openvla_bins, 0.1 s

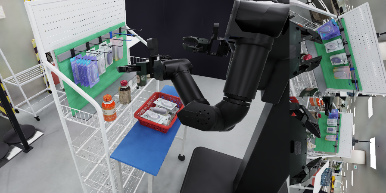R 205 -320 1129, -96 -21 20, 29 -59 76, 89. L -119 -142 960, -85 -7 52, 52 -24 82, 54. Camera 618, 0 -84 -54

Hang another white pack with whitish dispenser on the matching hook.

128 128 128 128 128 128 255 138 133 129 123 141 125 156
